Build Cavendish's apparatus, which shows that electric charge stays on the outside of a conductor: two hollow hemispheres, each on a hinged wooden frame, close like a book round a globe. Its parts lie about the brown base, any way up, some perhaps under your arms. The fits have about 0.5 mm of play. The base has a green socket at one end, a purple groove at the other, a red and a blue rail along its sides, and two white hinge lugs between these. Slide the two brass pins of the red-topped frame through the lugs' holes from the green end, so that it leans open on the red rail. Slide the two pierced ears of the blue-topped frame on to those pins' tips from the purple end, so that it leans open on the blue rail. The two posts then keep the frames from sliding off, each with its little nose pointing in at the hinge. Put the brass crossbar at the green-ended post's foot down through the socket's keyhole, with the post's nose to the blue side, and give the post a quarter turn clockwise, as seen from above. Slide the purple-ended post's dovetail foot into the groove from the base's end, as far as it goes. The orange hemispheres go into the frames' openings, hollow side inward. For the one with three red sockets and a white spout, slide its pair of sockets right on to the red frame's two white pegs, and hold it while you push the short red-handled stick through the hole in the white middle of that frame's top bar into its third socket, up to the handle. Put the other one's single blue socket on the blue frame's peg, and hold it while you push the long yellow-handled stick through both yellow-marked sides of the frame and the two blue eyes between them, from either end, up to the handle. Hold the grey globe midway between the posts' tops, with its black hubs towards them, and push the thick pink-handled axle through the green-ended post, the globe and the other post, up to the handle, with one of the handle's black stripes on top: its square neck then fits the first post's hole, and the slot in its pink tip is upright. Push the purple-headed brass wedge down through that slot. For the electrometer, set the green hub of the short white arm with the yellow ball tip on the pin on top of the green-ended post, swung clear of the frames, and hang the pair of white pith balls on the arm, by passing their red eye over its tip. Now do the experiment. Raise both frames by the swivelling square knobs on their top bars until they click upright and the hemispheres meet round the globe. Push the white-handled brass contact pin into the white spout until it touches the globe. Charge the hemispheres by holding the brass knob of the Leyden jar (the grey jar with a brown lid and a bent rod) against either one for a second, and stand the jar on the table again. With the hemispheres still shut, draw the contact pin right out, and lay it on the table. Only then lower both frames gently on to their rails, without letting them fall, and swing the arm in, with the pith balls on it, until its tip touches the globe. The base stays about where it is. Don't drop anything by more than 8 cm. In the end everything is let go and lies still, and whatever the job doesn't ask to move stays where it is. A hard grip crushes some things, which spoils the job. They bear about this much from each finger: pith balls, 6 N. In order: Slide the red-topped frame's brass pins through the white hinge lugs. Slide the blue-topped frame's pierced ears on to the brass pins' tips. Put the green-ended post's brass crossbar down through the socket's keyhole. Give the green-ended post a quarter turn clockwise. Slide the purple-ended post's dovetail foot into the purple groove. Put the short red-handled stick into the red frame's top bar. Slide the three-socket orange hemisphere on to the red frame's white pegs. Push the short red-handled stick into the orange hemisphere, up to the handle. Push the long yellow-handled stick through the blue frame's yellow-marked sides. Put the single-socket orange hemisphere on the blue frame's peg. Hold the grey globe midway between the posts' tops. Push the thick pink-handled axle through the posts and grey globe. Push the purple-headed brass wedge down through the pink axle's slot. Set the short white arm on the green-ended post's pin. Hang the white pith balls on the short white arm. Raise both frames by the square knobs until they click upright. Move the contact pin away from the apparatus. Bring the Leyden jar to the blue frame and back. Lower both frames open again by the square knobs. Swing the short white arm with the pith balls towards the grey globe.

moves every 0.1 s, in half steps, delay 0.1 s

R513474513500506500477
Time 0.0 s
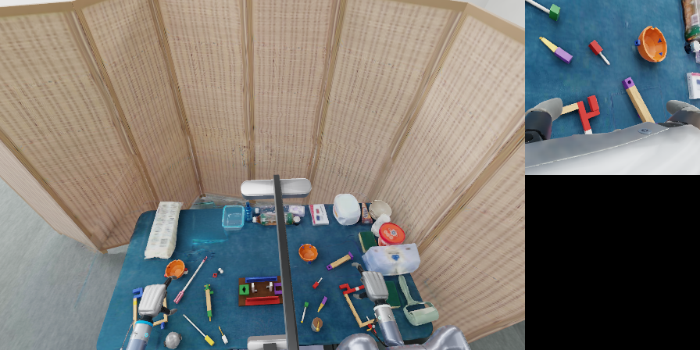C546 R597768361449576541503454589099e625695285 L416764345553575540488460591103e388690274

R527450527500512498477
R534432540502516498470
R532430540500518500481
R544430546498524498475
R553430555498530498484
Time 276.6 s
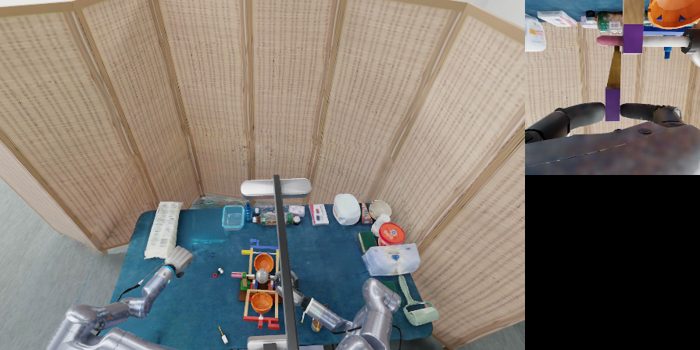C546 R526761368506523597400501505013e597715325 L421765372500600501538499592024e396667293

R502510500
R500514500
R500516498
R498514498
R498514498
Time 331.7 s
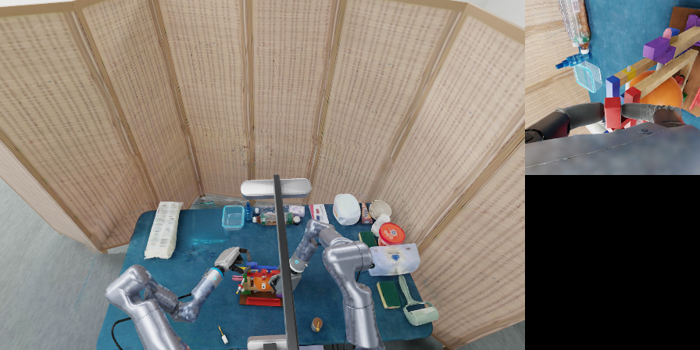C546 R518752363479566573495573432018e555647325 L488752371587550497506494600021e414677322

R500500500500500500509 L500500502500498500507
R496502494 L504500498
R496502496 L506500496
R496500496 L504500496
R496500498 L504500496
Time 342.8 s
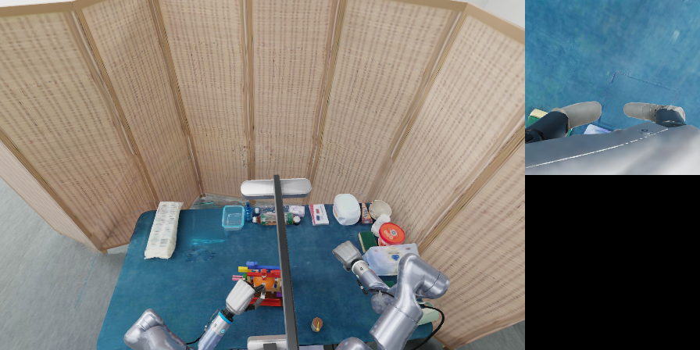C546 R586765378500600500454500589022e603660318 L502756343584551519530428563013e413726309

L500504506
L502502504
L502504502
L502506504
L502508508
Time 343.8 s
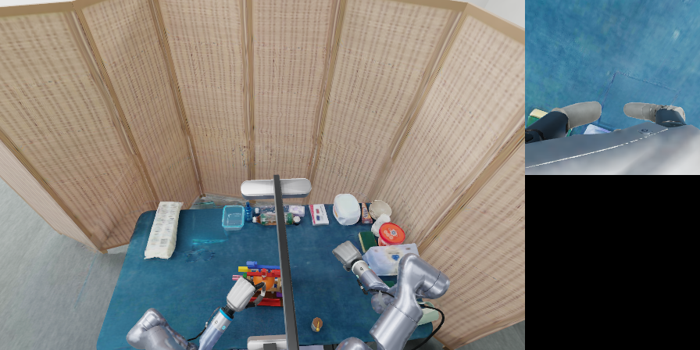C546 R586765378500600500454500589022e603660318 L502759346584552518531428563013e415727310

L501508510
L501508510
L501510510
L499510510
L500500500500500500491
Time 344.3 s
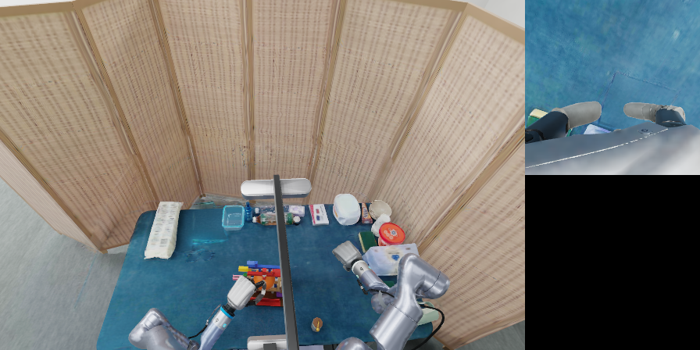C546 R586765378500600500454500589022e603660318 L503760348585550518530428562013e416727310

L500500500
hold
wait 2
L498500500
L498498500498500500491
hold
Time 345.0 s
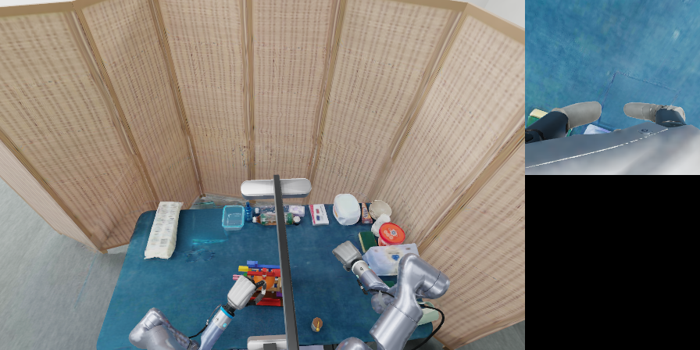C546 R586765378500600500454500589023e603660318 L503761348584551518530428563013e416727311

hold
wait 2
L500500502
L500502504
L500504506
L502506508
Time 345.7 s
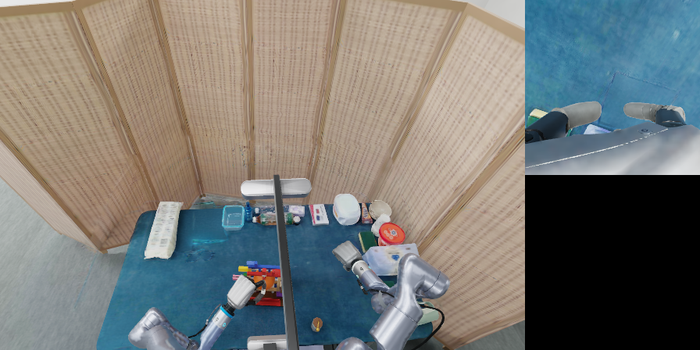C546 R586765378500600500454500589023e603660318 L503761349584551518530428563013e416727311

L502506508
L502506506
L502506506
L502506506
L500506506
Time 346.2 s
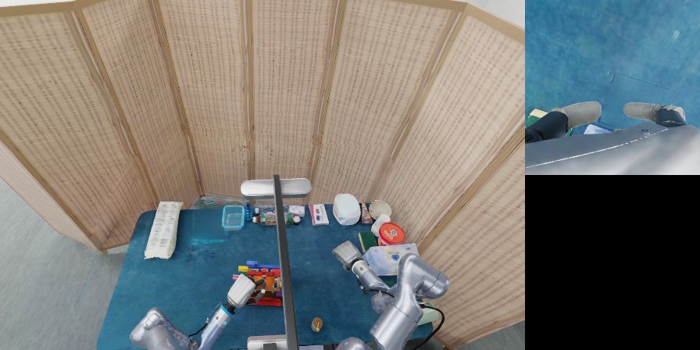C546 R586765378500600500454500589023e603660318 L503762350584551518530428563013e416728311

L500506506
L502506506
L500500500
hold
hold
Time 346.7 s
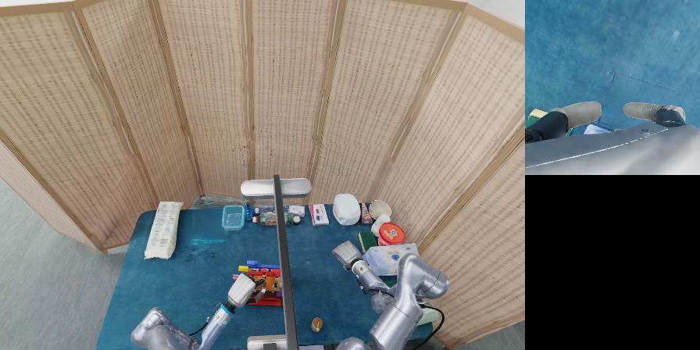C546 R586765378500600500454500589023e603660318 L503762350584550518530428563013e417728311

hold
hold
L500502500500496494491
L500502502499490488491
L502500502499486484491
L500500502499486484491
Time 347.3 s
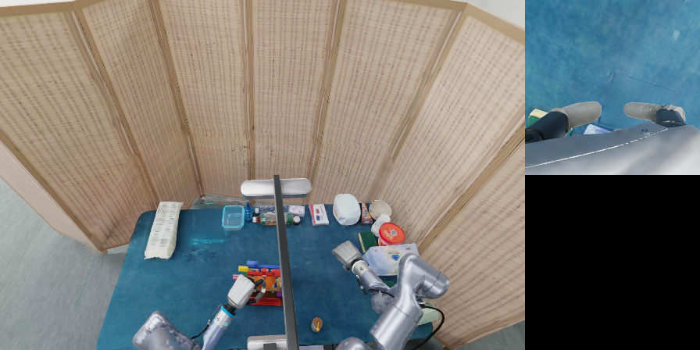C546 R586765378500600500454500589023e603660318 L503762351587545522521427565013e419732308

L500500500499486484491
L500502500499486486491
L500502502501486486491
L500500502501486486491
L500500502500492492491
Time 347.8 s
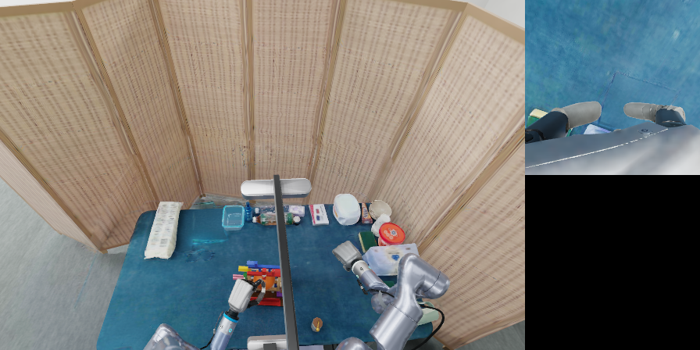C546 R586765378500600500454500589023e603660318 L503762351588534532504425566013e424740302

hold
hold
hold
hold
hold
hold
hold
hold
L500500500
hold
L500500498
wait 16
L500500502
hold
hold
hold
L502508508
L501510510
L500508508
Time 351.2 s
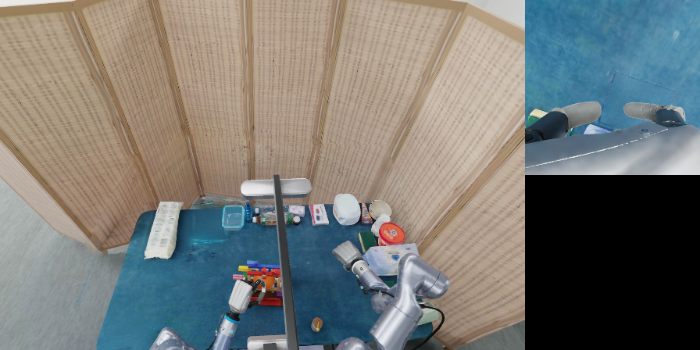C546 R586765378500600500454500589023e603660318 L503762351589531533502425566013e425742300

L498506504
L498506504
L498506502
L498506502
L498504502
L498504502
L498504502
L498504502
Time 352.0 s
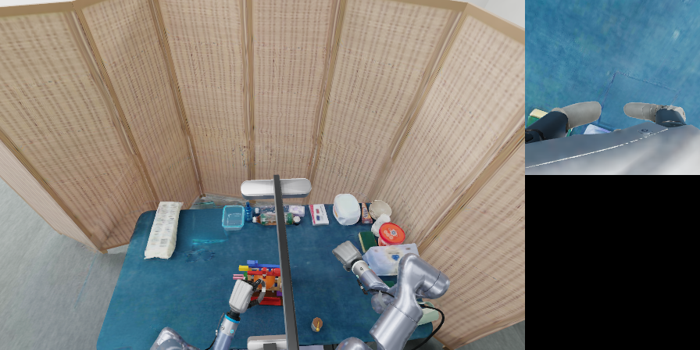C546 R586765378500600500454500589023e603660318 L503762351589532533502425566013e426742301

L498504502
L498504502
hold
L498502502
L498502500
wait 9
L498498498
hold
hold
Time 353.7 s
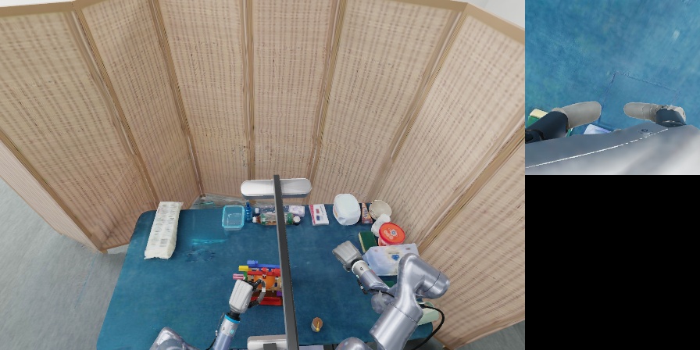C546 R586765378500600500454500589023e603660318 L503763351589532533502425566013e425742301

hold
hold
L500502502
hold
hold
hold
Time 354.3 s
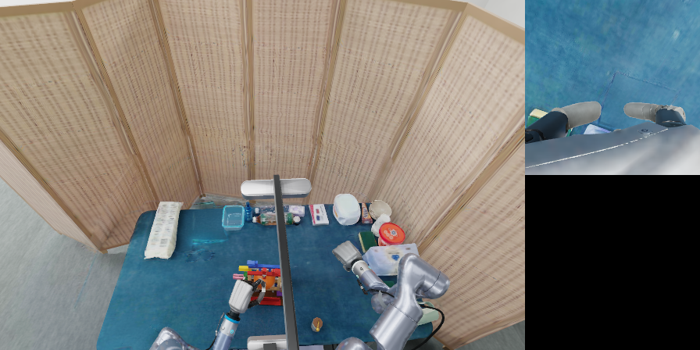C546 R586765378500600500454500589023e603660317 L503763351589532533502425566013e425742301

L500500500
R487502473495500512511
R475504447489500523511 L500498500
R482504455491500516508
R482504457491500516511 L500498498
R473508445487500523510
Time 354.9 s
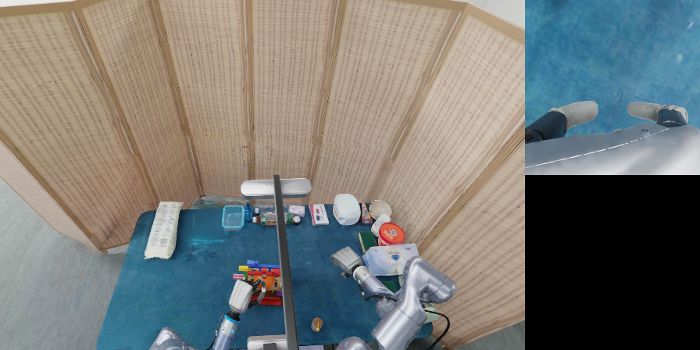C546 R581765369486599494455499589034e605660315 L503763351588533533502425566013e425742301

R482506457491498516507
R484514457491498516510 L500500500
R479522447489500521509
R484522453489500515506
R482526459491500516509
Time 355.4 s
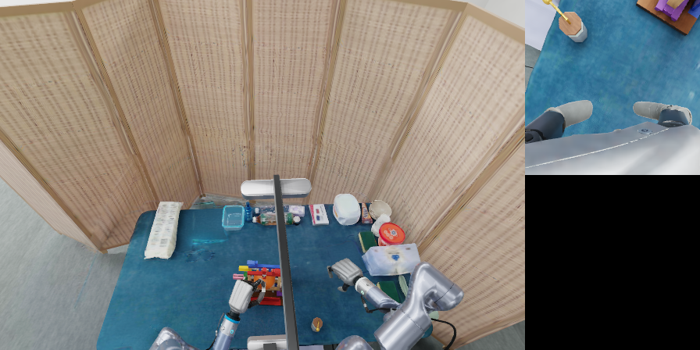C546 R575770356468593484454500589043e610665312 L503763351588533533502425566013e425742300

R478536455491500522508 L500500502
R480538453489500519506 L500502502
R484540457491500516507
R480546457491500518507
R480548457489500517505 L500500500
